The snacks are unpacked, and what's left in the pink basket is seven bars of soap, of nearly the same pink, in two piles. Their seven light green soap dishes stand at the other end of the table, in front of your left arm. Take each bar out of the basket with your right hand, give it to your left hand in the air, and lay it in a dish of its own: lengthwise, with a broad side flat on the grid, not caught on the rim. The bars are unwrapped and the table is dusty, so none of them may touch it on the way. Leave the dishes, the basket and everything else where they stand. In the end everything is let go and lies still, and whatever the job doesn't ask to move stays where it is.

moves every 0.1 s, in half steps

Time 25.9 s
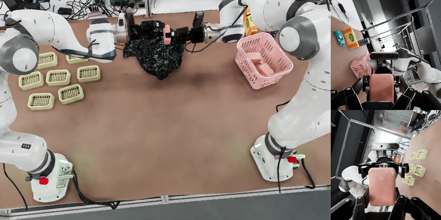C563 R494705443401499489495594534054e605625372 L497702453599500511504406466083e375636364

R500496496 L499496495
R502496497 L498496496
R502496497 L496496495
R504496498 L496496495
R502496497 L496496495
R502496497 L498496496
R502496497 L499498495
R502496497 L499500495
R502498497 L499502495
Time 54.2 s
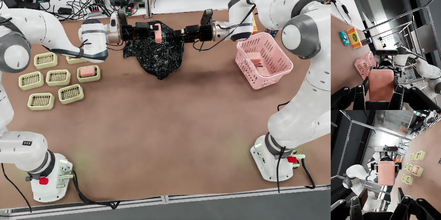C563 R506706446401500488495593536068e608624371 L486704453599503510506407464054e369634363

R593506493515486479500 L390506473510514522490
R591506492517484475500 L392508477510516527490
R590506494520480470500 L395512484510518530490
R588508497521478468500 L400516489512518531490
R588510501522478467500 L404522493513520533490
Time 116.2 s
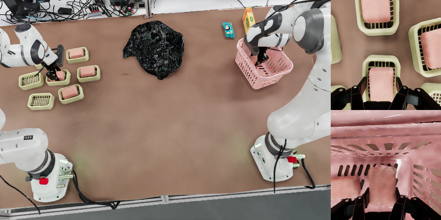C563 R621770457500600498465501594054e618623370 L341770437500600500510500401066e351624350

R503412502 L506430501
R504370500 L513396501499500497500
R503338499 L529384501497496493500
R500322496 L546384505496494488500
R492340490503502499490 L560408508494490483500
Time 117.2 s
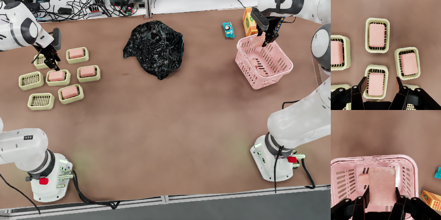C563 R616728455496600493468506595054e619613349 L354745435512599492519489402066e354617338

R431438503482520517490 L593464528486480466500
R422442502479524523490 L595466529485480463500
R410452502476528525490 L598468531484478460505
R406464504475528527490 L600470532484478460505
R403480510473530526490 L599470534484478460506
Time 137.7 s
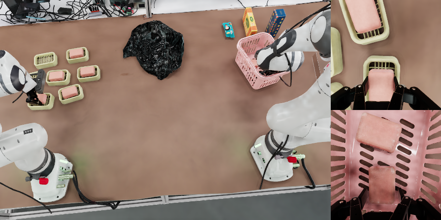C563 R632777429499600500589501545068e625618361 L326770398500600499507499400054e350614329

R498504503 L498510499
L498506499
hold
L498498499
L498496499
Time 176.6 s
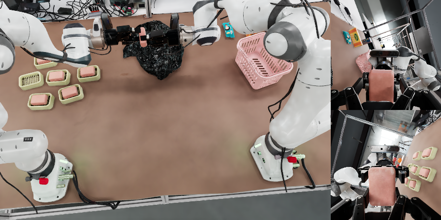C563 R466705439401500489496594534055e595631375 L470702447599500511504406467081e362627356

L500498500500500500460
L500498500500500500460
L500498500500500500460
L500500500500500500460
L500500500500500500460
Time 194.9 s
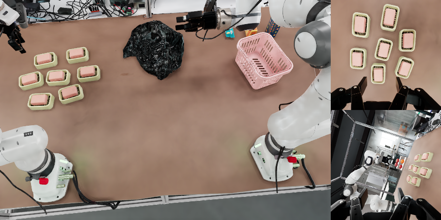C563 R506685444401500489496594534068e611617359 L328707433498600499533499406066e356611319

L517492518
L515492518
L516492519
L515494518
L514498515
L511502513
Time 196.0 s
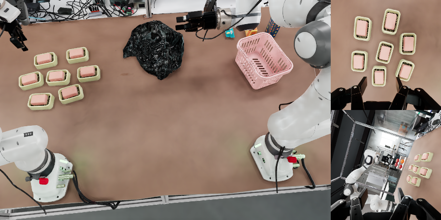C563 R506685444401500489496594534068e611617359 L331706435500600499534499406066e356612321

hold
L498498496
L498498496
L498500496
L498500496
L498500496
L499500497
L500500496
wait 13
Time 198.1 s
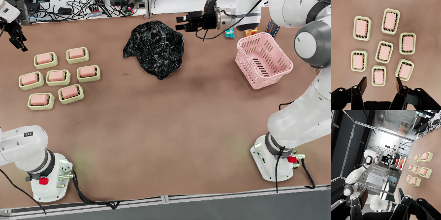C563 R506685444401500489496594534068e611617359 L331706435500600499534499406066e356611320

hold
hold
hold
hold
hold
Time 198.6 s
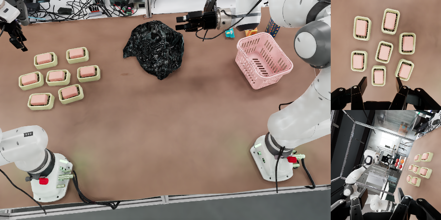C563 R506685444401500489496594534068e611617359 L331706435500600499533499406066e356611320

done
